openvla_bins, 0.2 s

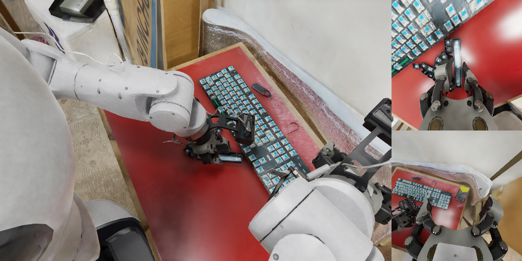R 266 64 457, 64 -17 75, 65 64 -40, 121. L 59 68 740, 43 50 75, -11 86 -51, 17. Camera 713, 0 -51 -86

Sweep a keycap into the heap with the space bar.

128 128 128 128 128 128 255 128 128 129 128 128 127 0
